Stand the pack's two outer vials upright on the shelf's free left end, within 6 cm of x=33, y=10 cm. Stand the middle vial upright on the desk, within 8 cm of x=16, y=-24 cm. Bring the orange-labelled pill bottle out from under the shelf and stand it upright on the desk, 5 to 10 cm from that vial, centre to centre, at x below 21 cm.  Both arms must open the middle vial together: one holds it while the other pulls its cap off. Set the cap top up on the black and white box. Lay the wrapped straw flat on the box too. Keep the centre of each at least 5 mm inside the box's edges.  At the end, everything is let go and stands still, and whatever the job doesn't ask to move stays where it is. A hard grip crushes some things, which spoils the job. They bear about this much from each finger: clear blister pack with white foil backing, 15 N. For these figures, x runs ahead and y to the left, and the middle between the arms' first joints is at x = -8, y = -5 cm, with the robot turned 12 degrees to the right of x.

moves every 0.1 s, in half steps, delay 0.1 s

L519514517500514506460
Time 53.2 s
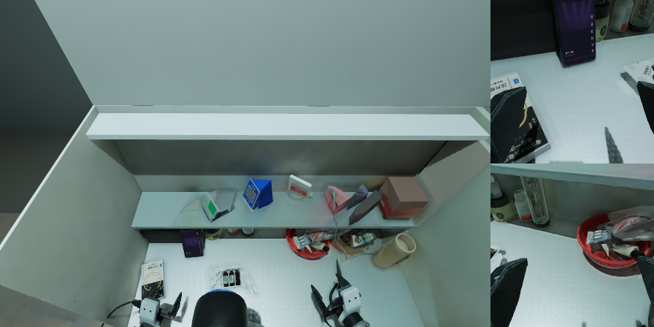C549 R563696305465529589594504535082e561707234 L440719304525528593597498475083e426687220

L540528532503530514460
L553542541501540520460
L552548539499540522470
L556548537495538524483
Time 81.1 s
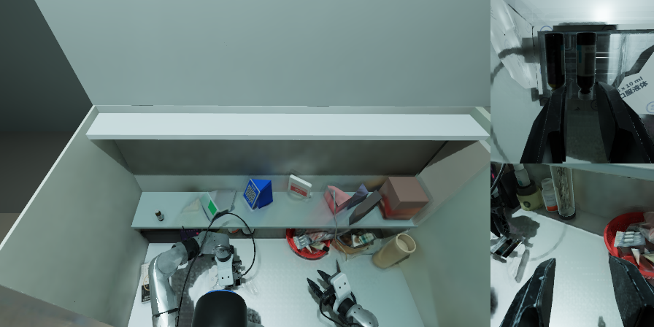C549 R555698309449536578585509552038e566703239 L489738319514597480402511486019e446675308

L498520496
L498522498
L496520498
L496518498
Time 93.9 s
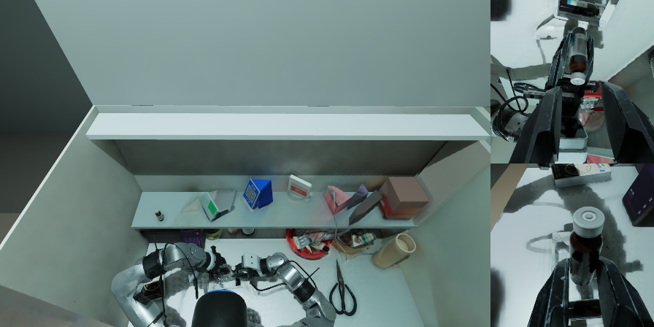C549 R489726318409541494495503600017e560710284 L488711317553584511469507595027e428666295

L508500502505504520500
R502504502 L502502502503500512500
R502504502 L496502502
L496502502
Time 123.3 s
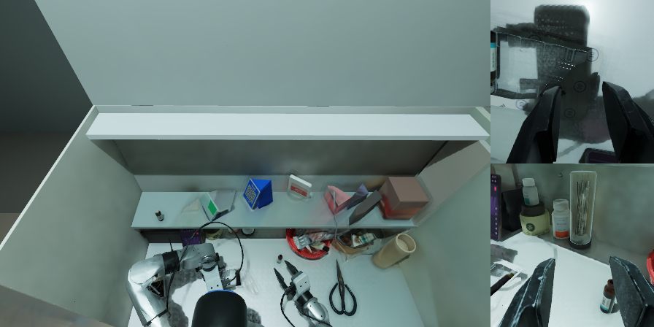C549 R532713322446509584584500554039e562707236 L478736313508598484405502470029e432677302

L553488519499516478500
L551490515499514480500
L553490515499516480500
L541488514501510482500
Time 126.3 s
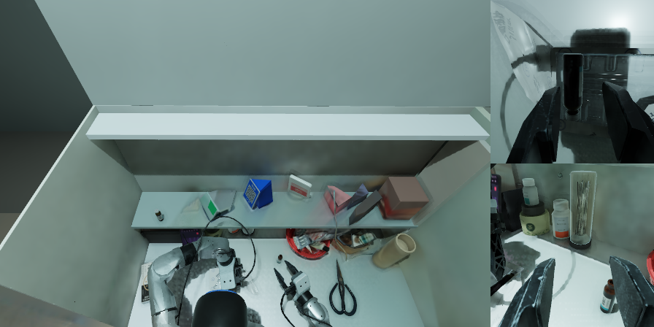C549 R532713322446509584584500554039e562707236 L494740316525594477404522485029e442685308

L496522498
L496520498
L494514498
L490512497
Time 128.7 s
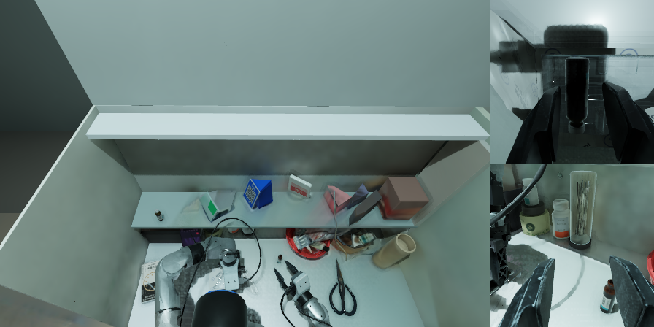C549 R532713322446509584584500554039e562707236 L492744315510596475401506486029e448685310

L498506498
L498504498
L498504498
L498504498
L498504498
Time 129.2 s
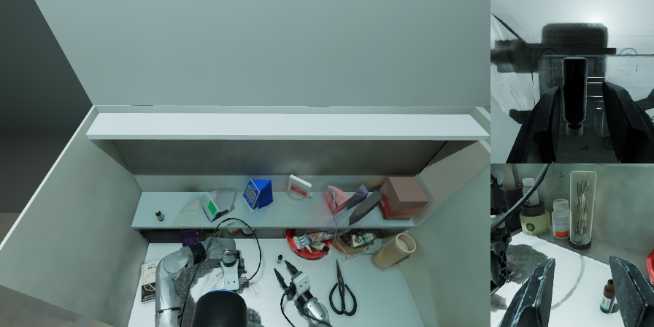C549 R532713322446509584584500554039e562707236 L492744315509596475401506486029e448684310

hold
hold
hold
R500500500500500500514 L500502498500500500480
R500500500500500500514 L500502500500500500480
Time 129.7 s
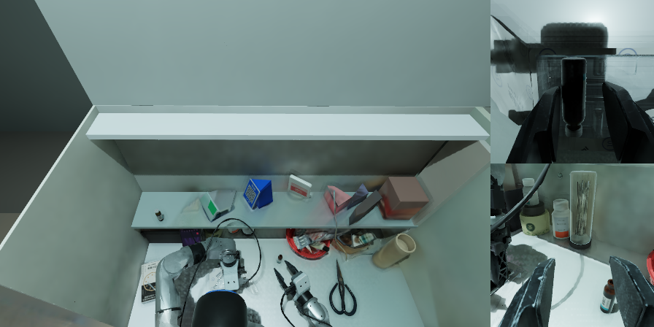C549 R532713322446509584584500554045e562707236 L492745315509596475401506486020e448684310

R500500500500500500507 L500502500500500500489
L498502500500500500493
L500500500500500500493
L500500500500500500493
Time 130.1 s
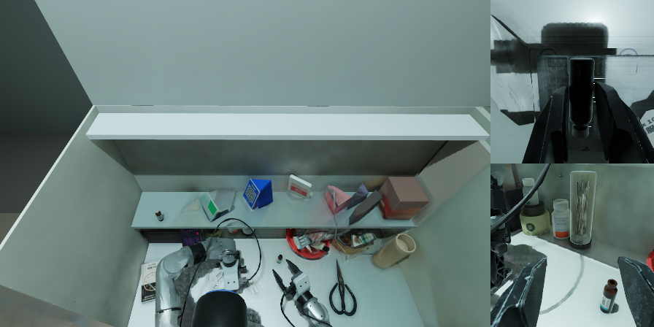C549 R532713322446509584584500554052e562707236 L492745315509596475401506486017e448684310

L500496498
L500492494
L500480496
L500470500
L502454502
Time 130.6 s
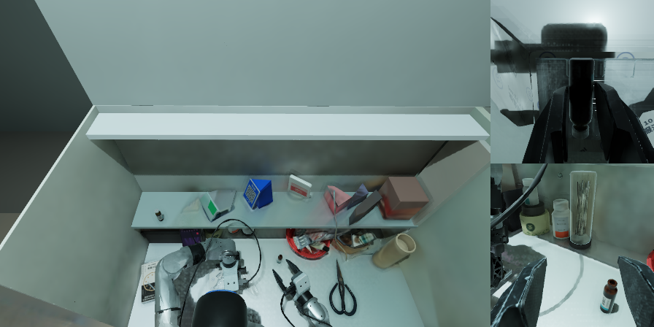C549 R532713322446509584584500554052e562707236 L492743314509596474401505486017e447683309

L502446502
L485438515516498503490
L468436526530496506490
L473456520526496504490
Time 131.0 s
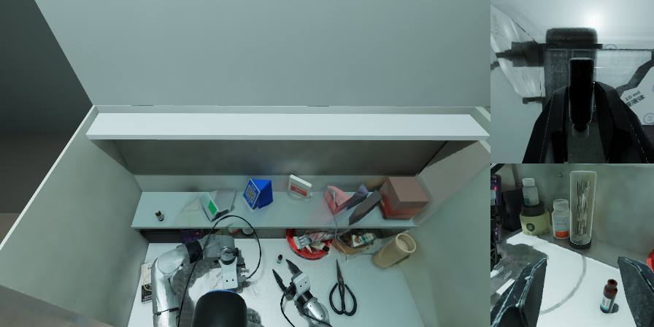C549 R532713322446509584584500554052e562707236 L489733317508598482401505485017e445676308

Re508488502 L469460522530498506490e477450477
Re508488502 L464452528536498506490e472446470
L467464524528498506490
L465468520526496506490
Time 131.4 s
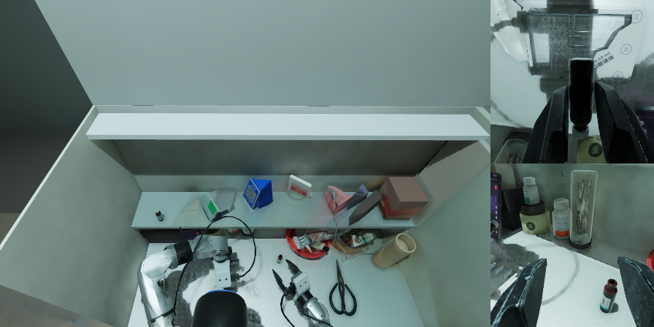C549 R532713322446509584584500554052e563706236 L483726321504600501401505485017e439667303

L460456529537496508490
L450440535547494509490
L448442533547496509490
L448444533545496509490
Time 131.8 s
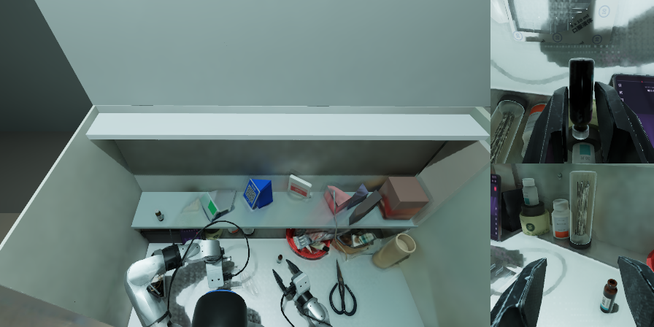C549 R532713322446509584584501554052e563706236 L476717326501597524401505484017e433663297

L446442533547494509490
L448442533547494511490
L446442533547494511490
R488498527492506500500 L452448531543494509490
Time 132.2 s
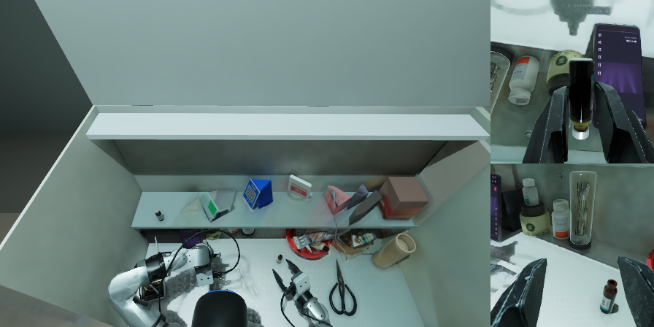C549 R532713322446509584584500554052e564706238 L467707331495587550402505483017e427660289

R477496555484510503500e532498566 L454450529539492510490
R468496560482508505500 L463458524533494508490
R465504556480514505500 L464458526533492510490
R461508558478520505500 L460458527533492510490
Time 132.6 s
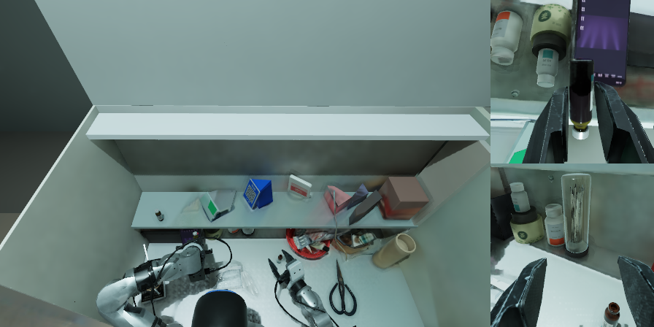C549 R528711333452513587588506548052e567707250 L460700335490575566402504480017e422661284

R459508551480518501500 L461460524531492510490
R455516545482522499500 L462460526533490510490
R447518545484526497500 L462458528533490512490
R446516539488524497500 L464460528531490510490e495498486
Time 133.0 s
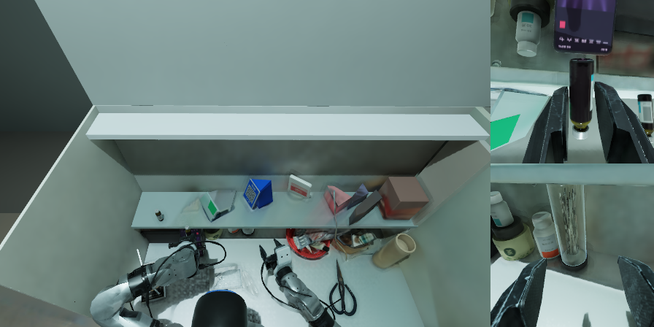C549 R519711343464519591593512534052e565711267 L453694340483561577403503477017e420662281

R446524533492528493500 L462462530533488512490
R444526533495534488500 L458468535533486512490
R448516529499528488500 L464474530529488510490
R449518525505530486500 L464476532529488512490
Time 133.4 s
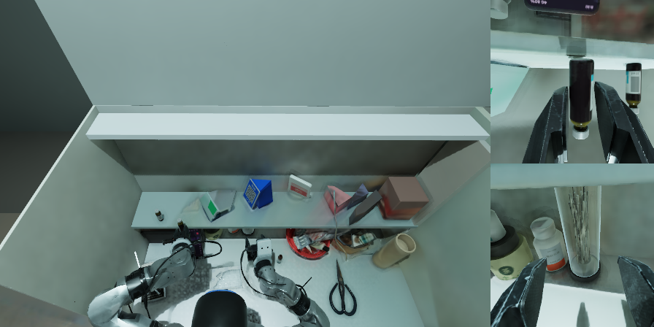C549 R508714348480524595598512518052e553719281 L447688345475546585404501471017e419662280

R445520525513536485500 L460478538531486514490
R453510521515526487500 L468482532527488510490
R457510517521528487500 L470494536523490509490
R451512515525530488500 L472504540518494507490
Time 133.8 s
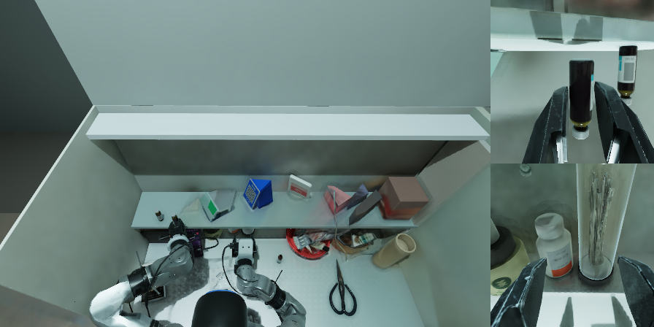C549 R501719351500521598600504499052e538724287 L442688350467533589406500465017e419664282

R449504511523522491500 L478506535514496505490
R463500512525518490500 L489498521510498503490
R465498512528514492500 L497498510506498502490
R461498510526512494500e441504494 L498500506
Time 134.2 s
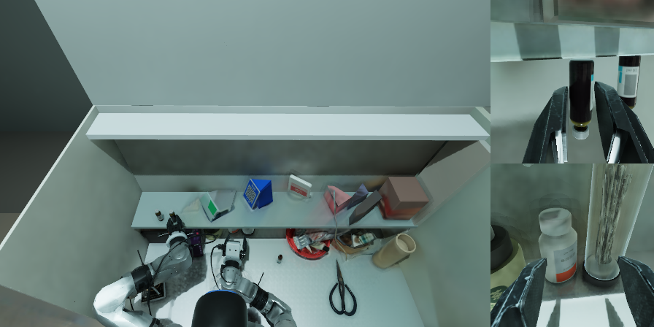C549 R494724353514511598599501486052e528726286 L440690354465529589407500464017e420665284

R468492508522508495500e453502493 L496498504
R479488513518504497500 L496498502
R489486519514502497500
R487482519512500499500 L498500502
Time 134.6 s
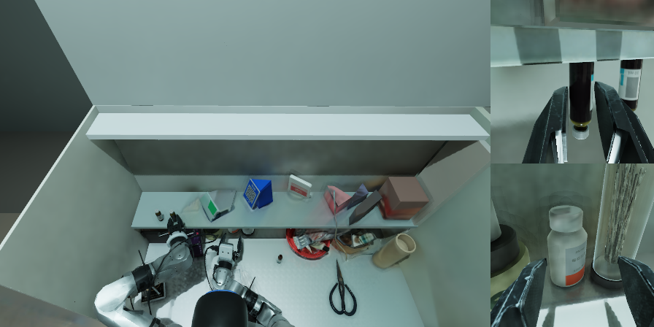C549 R492726355520504598598499480052e522726286 L440690354465528589407501463017e420666284

R483478517512500499500
R483480515512498499500
R483480515510498499500 L498502502
R483480515510498499500
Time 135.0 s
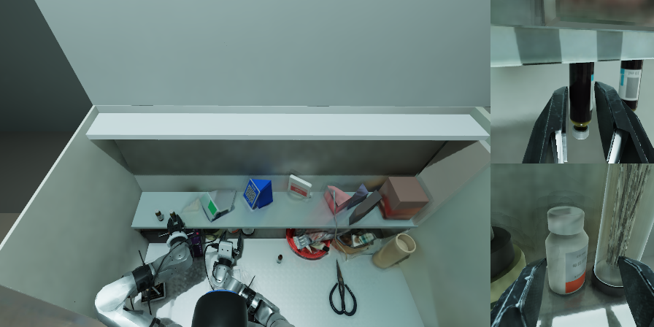C549 R492727358522502598598499478052e520725287 L439690354465527590407501463017e420666284

R481478509510498501500
R482478505510496501500
R482474501508494502500
R482474501508494500500
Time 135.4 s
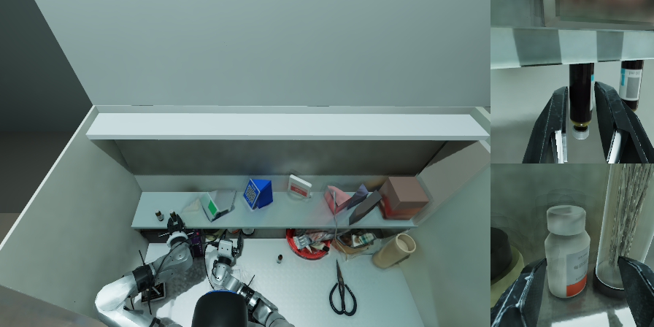C549 R492727359522501597597499478052e519724287 L439690354465527590407500463017e420666284

R484474501508496500500
R482476501508496500500
R486482499506496500500
R490488499
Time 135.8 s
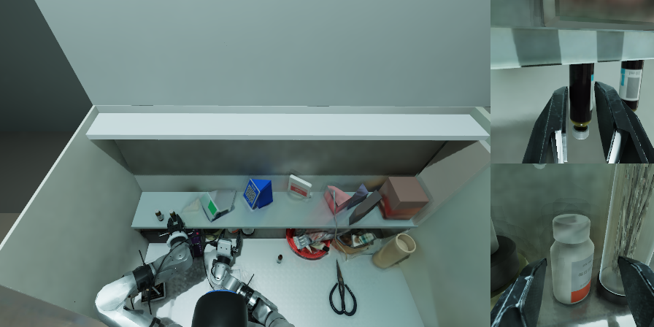C549 R490725359521499598598500479052e519724288 L439690354465527590407500463017e420666284

R494492498
R496496500
hold
hold
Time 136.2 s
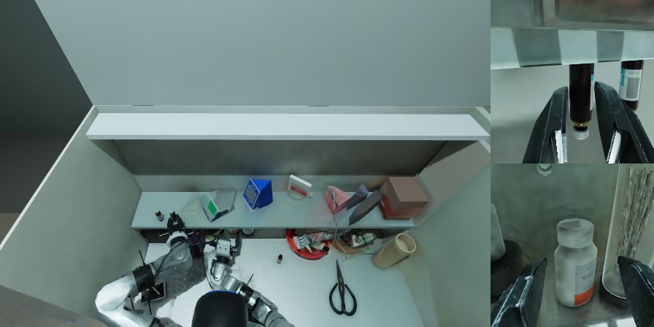C549 R490724359520498598598500480052e519724288 L439690354465527590407500463017e420666284

hold
hold
R498498504 L500502500500500500514
R497496510 L500502500500500500514
R499496512 L500498500502500500510
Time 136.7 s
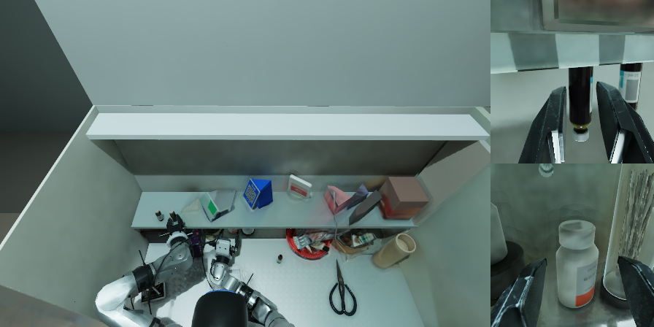C549 R489723360520497598598500480052e518723288 L439692354464528589407499463028e420666285

R505500514 L506488498
R507504516 L506488496
R507504518 L508490494
R505504512 L506488496
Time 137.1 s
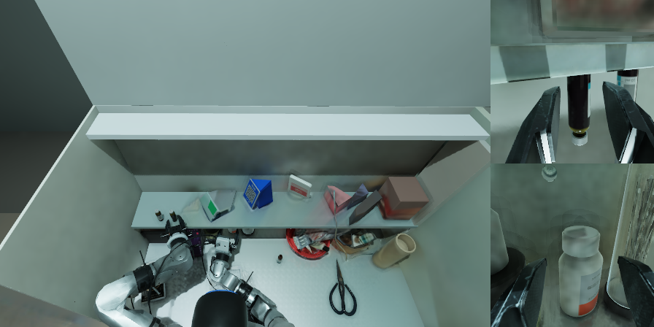C549 R489723362520497598598499480052e517722290 L439692353464528589407499463030e420666285

R505504512 L504488494
R505502514 L506488492
R507502516 L507488490
R507504512 L504488492
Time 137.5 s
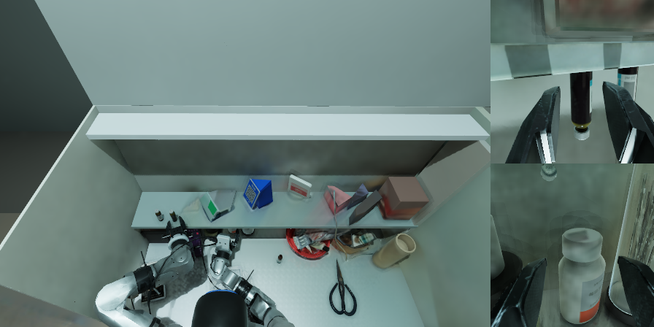C549 R489723364520497598598499480052e517722291 L440692352464528589407499463030e420666284

R507504512 L504488492
R507502514 L505488490
R507500516 L507488488
R505502512 L506490492
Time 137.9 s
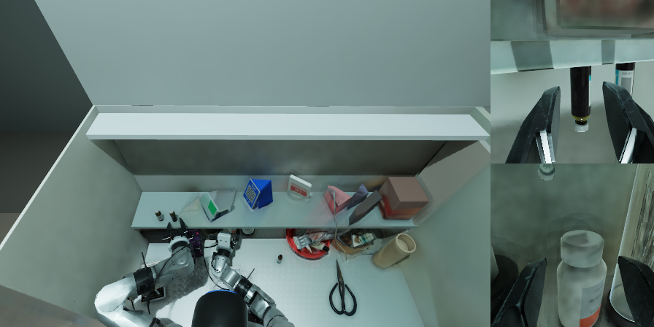C549 R490723366520497598598499480052e516721292 L441691350465528589407499463030e419666284

R505502512 L504492492
R507502514 L505490490
R507502518 L505490486e502488492
R507502512 L503490490e502488492
